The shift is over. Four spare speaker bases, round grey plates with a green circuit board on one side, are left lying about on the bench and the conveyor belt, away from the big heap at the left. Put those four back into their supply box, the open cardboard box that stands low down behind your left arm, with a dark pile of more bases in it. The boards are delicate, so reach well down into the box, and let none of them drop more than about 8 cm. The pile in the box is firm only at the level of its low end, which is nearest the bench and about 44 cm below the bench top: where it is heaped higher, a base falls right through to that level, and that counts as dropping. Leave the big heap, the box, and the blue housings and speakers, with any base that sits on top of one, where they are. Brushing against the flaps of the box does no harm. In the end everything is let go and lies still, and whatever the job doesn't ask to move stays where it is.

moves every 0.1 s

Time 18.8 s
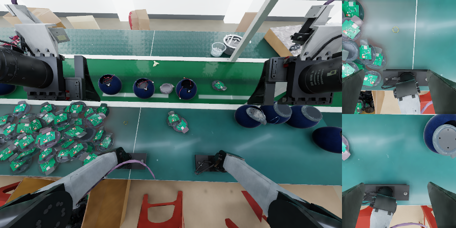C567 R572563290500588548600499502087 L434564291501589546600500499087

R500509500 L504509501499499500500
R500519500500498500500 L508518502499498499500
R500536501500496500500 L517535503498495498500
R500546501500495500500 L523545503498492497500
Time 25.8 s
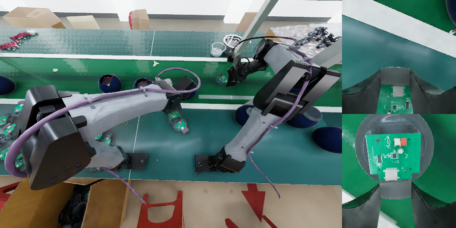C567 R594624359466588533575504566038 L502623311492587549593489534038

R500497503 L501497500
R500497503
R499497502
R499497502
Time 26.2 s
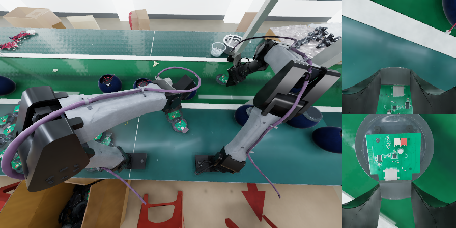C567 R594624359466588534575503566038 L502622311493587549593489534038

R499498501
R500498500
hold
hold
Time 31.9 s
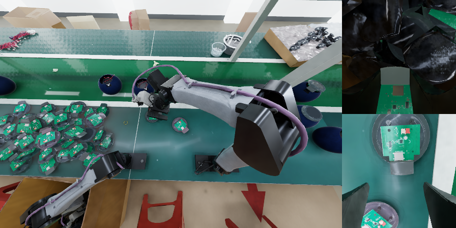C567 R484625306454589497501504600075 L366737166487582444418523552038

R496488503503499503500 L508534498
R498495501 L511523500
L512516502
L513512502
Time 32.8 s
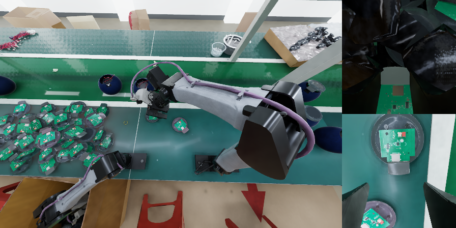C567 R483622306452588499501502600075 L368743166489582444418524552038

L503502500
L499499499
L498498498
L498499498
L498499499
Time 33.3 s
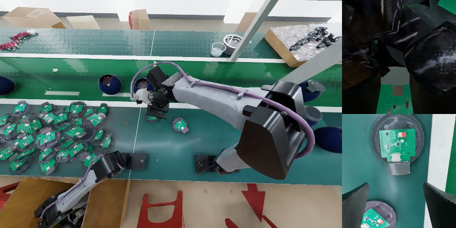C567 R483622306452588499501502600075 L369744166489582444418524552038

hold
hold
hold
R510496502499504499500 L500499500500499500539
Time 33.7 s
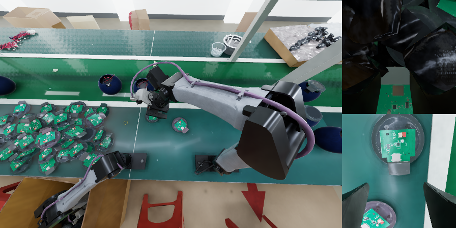C567 R483622306452588499501502600075 L369744166489582444418524552038

R519491504499507499500 L501499500500499500539
R539480509499514498500 L501489501500500500534
R555470513499520498500 L501479502
R575468518499530497500 L500455501
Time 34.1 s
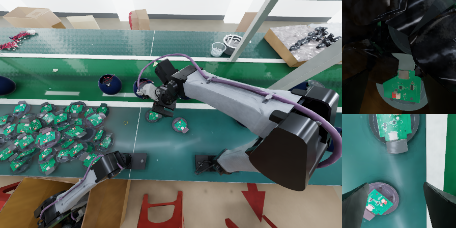C567 R492616307453588500509504600075 L373745169492584446419526553076

R585472518498536495500 L488429492498501503500
R594482516495543493500 L480404486497501505500
R598489513493546493500 L478392485496501506500
R600496507492550493500 L484390490497502505500
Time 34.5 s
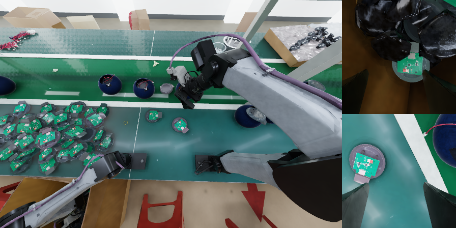C567 R520605313459590516547505588075 L373721170492584447419526553076

R600499501491552493500 L491394496498502503500
R598502492490554493500 L496398500499503502500
R597504485490555494500 L496398501499503502500
R592504474490556494500 L494397503500504502500
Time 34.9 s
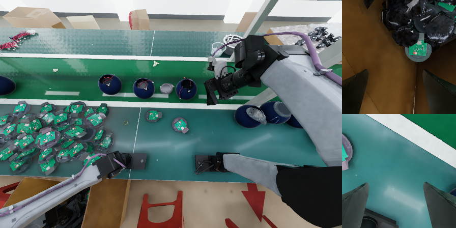C567 R557601313478593528590508543075 L374684170494585448421528554076

R589504465490557495500 L492396506500505502500
R580504456490557496500 L488399516502509501500
R575504450490557497500 L486402524504512500500
R564504444489555498500 L479408538507518498500
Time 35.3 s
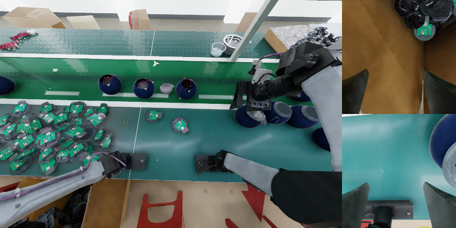C567 R583600299497596529599508485075 L376652176498589454427530561076

R556504442490554498500 L472409544508523498500
R542505446491547498500 L469415554510528497500
R532505451492541499500 L470422563511532495500
R520506462493530500500 L472435574511537495500
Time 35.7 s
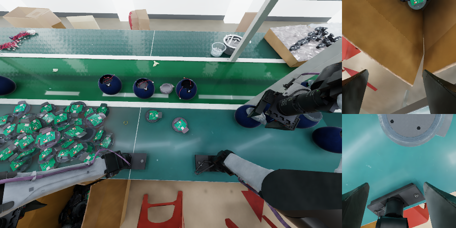C567 R597598284509597522581506442075 L372626194500594467452529583076

R513507470493523500500 L475445582511541496500
R506508479494515500500 L481456590511545497500
R504508485495510500500 L486464594510547499500
R502509487495507500500 L496473597509549500500
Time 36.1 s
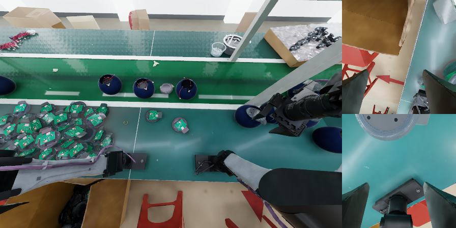C567 R599598281511597519574505433075 L368615219497597476492523597076

R502509488495506500500 L505479598509550501500
R502509488495506500500 L520487597509551501500
R501509488496505500500 L533494595508553499500
R501506491497504500500 L546497589508554497500
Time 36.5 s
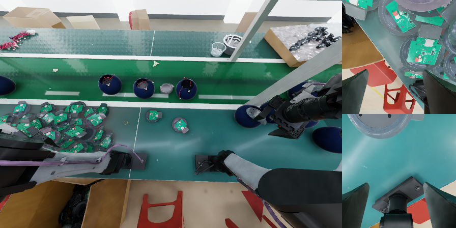C567 R599599279511598517572503431075 L372610249487598486546518587076

R501503495498503500500 L553498584508555497500
R502501498 L562498574508556497500
L568498566507556497500
L572499556507556496500
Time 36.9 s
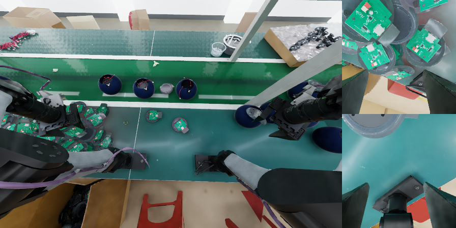C567 R599600277512598515570502429075 L390610274485599500588513545076

L575500548507556495500
L577503541506556494500
L577506538505556494500
L579510536503556493500
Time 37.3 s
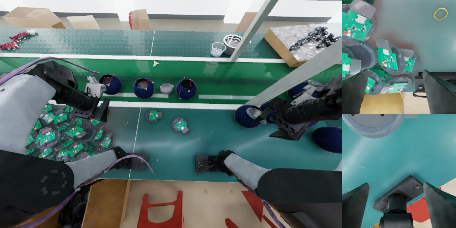C567 R599600277512598515570502429075 L416610291494599511597509477076

L580512536502556493500
L585515536501555493500
L589520534499554493500
L593523527498552493500
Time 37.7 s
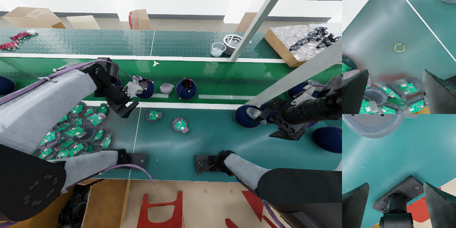C567 R599600277512598515570502429075 L442616303504599510566505425076

L595520522498549493500
L594514514499545493500
L591512507499541494500
L578510498499534494500
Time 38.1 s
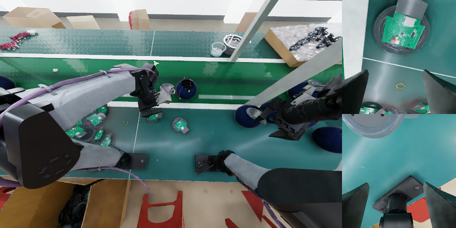C567 R599600277512598515570502429075 L470623307510599503522501402076

L566508494499528494500
L548504493499520494500
L538502495499514495500
L525500497499508495500
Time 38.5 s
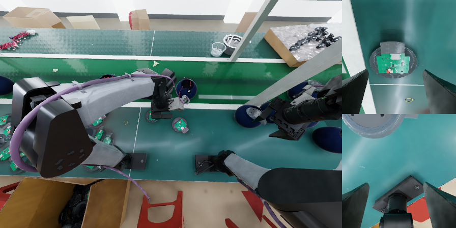C567 R599600277512598515570502429075 L483625305511599499501499400076

L518499499499505495500
L513498499500503495500
L512498499500503495500
L512498499500502495500
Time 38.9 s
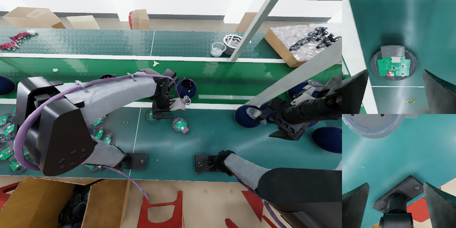C567 R599600277512598515570502429075 L484625305511599499500499400076

L512498498499502496500
L510498498499502496500
L507498499499501497500
L503499500
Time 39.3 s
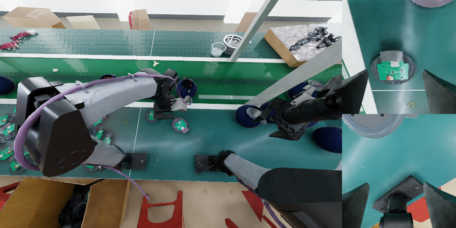C567 R599600277512598515570502429075 L487625305514599498498498400076

hold
hold
hold
hold
L497511503500499501500
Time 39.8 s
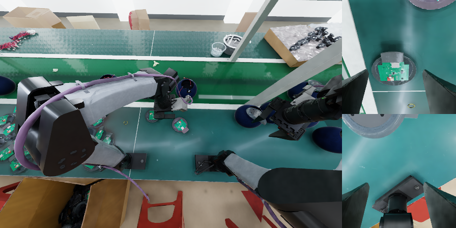C567 R599600277512598515570502429075 L487625305516599498498499400076

L496521505500497501500
L494528504500497501500
L490531497497497503500
L488528494497497503500
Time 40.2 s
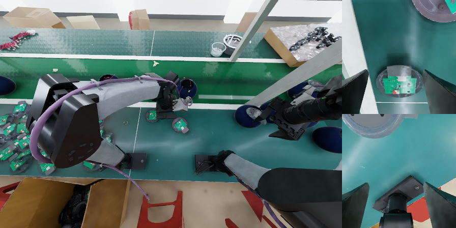C567 R599600277512598515570502429075 L489632308517599500498501400076

L488525495497497503500
L488522495498497502500
L488521495498497502500
L488515494497497503493
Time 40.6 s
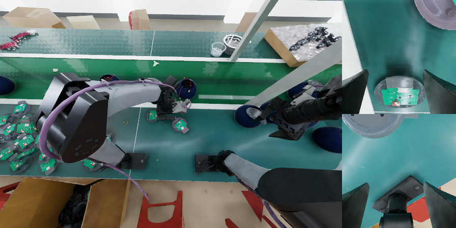C567 R599600277512598515570502429075 L489637308518598501498501400076

L489511494497497503493
L490507495498497502500
L490506495498497502500
L490506495498497502500
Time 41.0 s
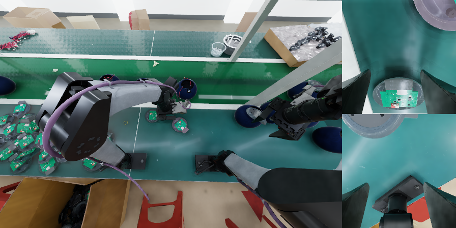C567 R599600277512598515570502429075 L488638307517599500499500400070

L490506495498497502500
L492504497499498502494
L495502498499498501494
L497501500500499501488
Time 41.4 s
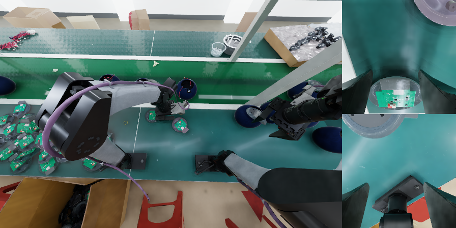C567 R599600277512598515570502429075 L487639306516599498500499400062

L498501500500499501491
L499501500500499501486
L499501500500499501491
L499501500500500500488
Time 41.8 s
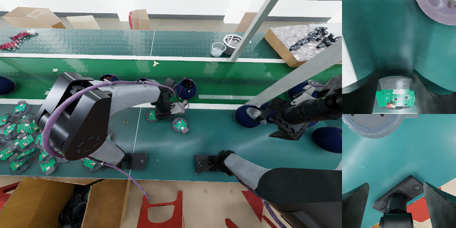C567 R599600277512598515570502429075 L486639306515599499501499400047

L499501500500500500492
L500500500500500500460
L500499500500500500461
L500499501500500500463
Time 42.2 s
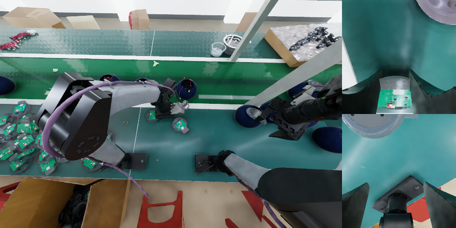C567 R599600277512598515570502429075 L486639306515599499501498400038

L500499500500500500463
L501489501500500500463
L501480501
L502465503
L506452508504500497490
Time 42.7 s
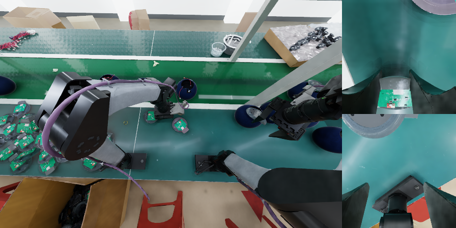C567 R599600277512598515570502429075 L484636304511599494501493400038

L507452511506500496490
L508458511507500495490
L506473508505500496490
L504482506504500497490
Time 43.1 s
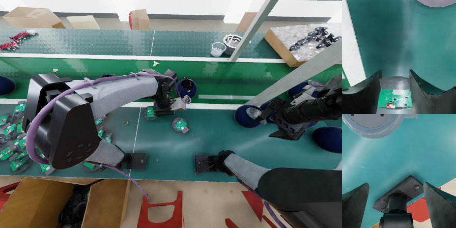C567 R599600277512598515570502429075 L486628306513599496501496400038

L504485505504500498490
L504485505504500498490
L504486506504500498490
L504486506504500497490
L504488504503500497490
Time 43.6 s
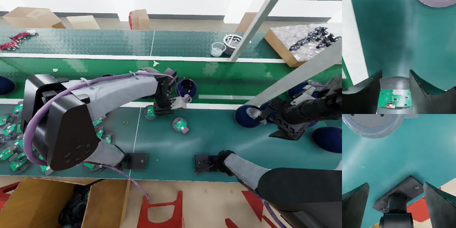C567 R599600277512598515570502429076 L486625306514599498501498400038

L502492502
L501496501
hold
hold
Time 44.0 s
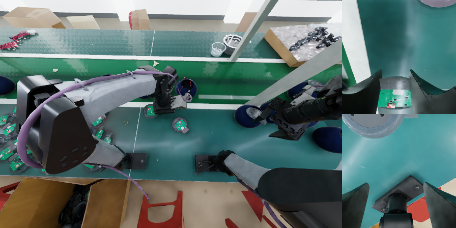C567 R599600277512598515570502429076 L486624307515599499501499400038

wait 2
L491497502500497500490
L482494504500493500490
L464486506501485500490
L451481506501479500490
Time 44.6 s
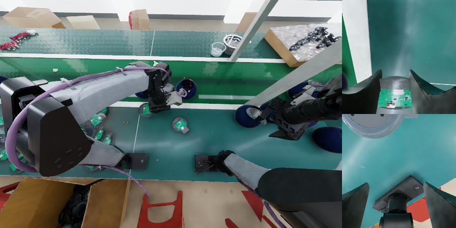C567 R599600277512598515570502429076 L481622308515599501508499400038

L434476501501471500490
L424475496500467500490
L419474485500463501490
L420474477499462501490
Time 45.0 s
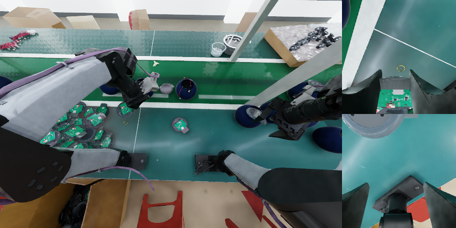C567 R599600277512598515570502429076 L453609308515598510550501413038

L422474468499459501490
L424474464499456501490
L427476465499453501490
L429477467500451502490
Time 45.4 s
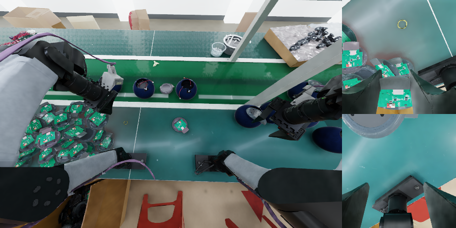C567 R599600277512598515570502429076 L426599295508599515587500450038

L430485468499450501490
L431490467498449501490
L431497465497449500490
L430504464496449498490
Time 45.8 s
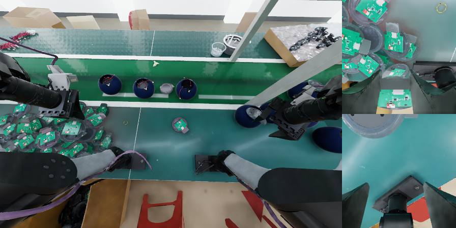C567 R599600277512598515570502429076 L403593284497598518600502507038

L430511456495448497490
L430512450496448497490
L434512441497449497490
L438512435497449498490
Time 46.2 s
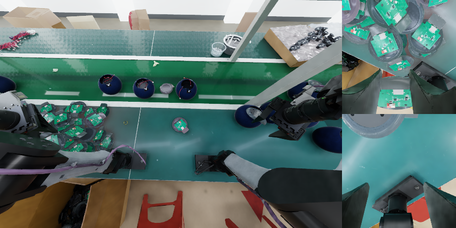C567 R599600277512598515570502429076 L380595266491599513578499562038

L446514428497451498490
L452516424498452498490
L458521419498454499490
L462525418498456500490
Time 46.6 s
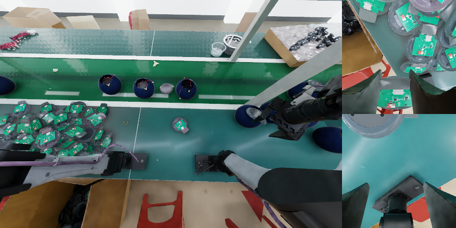C567 R599600277512598515570502429076 L364598240485599507535499594038

L467532418498459501490
L471536418499461502490
L473543420498464504490
L474548422498467505490
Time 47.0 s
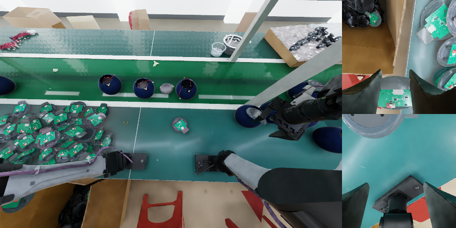C567 R599600277512598515570502429076 L353608212475597497492501600038

L477557428498470505490
L481565432498472504490
L487577441499476503490
L496589449500479501490
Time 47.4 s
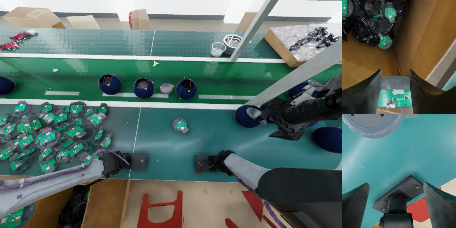C567 R599600277512598515570502429076 L341624188463591484463502593038

L504601463502483498490
L507607473503486496490
L509611487503491494490
L510613496503494494490
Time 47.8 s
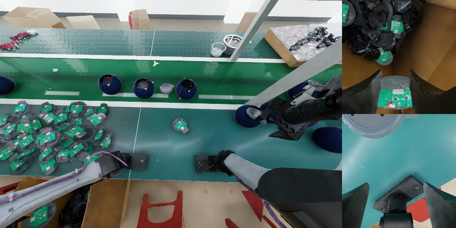C567 R599600277512598514570502429076 L338653177461590478451500587038

L513614503503496493490
L515614505503497493490
L515614505503497493490
L512610503502497494490
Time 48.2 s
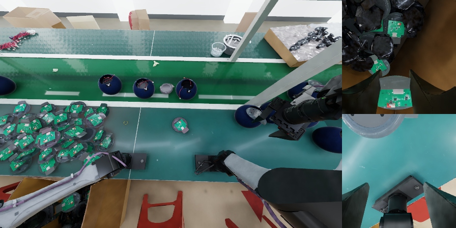C567 R599600277512598514570502429076 L339688177464591480450499586038

L507605500501497496490
L505601499500497497490
L506595500500497498490
L509590502500497497490
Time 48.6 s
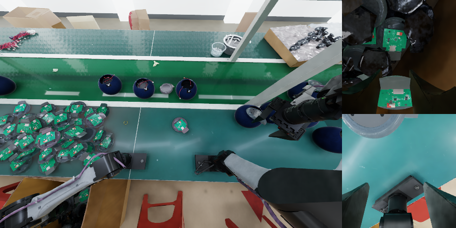C567 R599600277512598514570502429076 L337714176464591480449499586038

L511576502500497497490
L511564502500497497490
L512548503500498497490
L512539504500498497490
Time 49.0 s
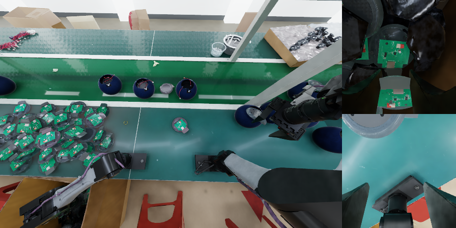C567 R599600277512598514570502429076 L336734175464591480448498585038

L514528505500498497490
L515522506500498496490
L516518507500499496490
L516518506500499496490
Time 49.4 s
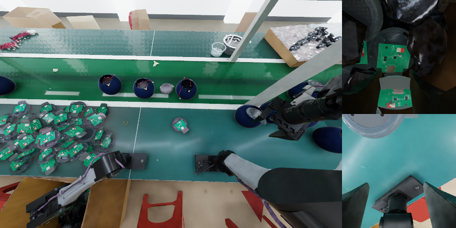C567 R599600277512598514570502429076 L335736175463591479447498585038

L517519507500499496490
L517518507500499496490
L516516507500499496490
L511511505500499497490
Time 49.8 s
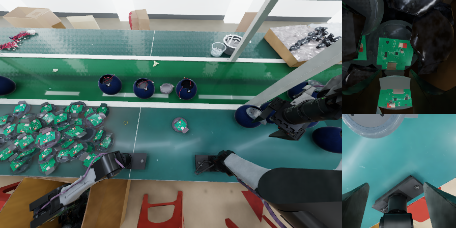C567 R599600277512598514570502429076 L338739176466592479447500585038

L506506503
L503503502
L502502502
L501501502
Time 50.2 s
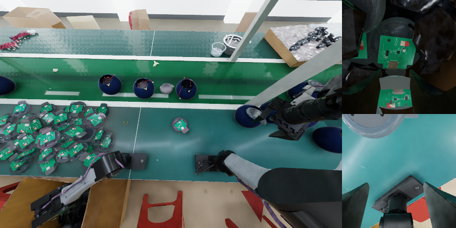C567 R599600277512598514570502429076 L339740176467592478446501584038

L502501503
L501501502
hold
L498499500
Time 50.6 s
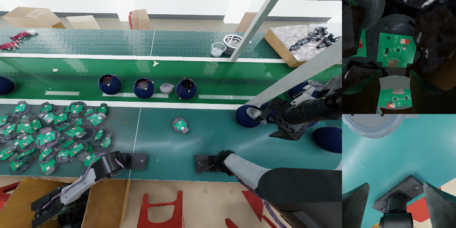C567 R599600277512598514570502429076 L340740176467592478446501584038

L498499500
L498499500
hold
L498499500
L498499500
L498499500500500500539
L498498500500500500539
L499488500500501501534
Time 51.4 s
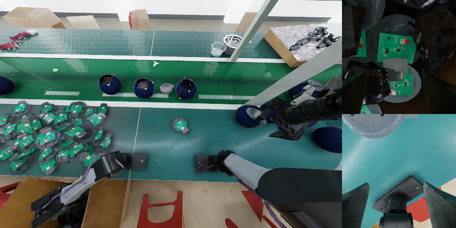C567 R599600277512598514570502429076 L340740176467592479446500584075

L500478500
L500454500
L488426493498502503500
L477393485496502506500
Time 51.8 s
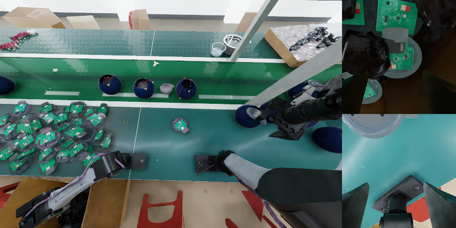C567 R599600277512598514570502429076 L348733181474595483446501584076

L474376483495503507500
L479369487496504507500
L488372493497504505500
L496377498498504503500
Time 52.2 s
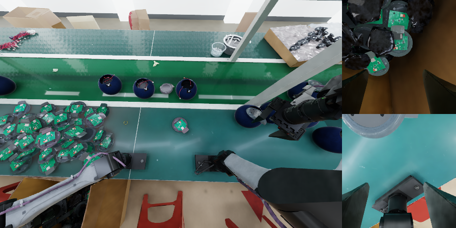C567 R599600277512598514570502429076 L343693178471594481446501584076

L499380499498505503500
L498380503498506503500
L498379506498508504500
L501383522499513502500
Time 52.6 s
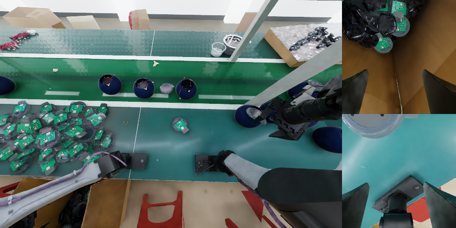C567 R599600277512598514570502429076 L346657181474595483449501586076

L501387535500518502500
L501398556501528501500
L503408572502535500500
L511426587504543499500
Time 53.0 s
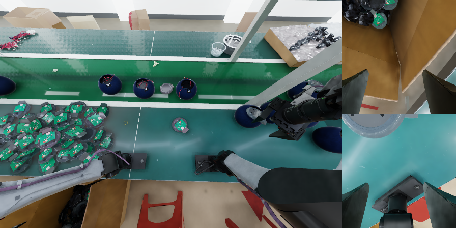C567 R599600277512598514570502429076 L351630196479598493467500594076

L515440593505548499500
L520454599506552500500
L526465604506555501500
L532476606506558502500
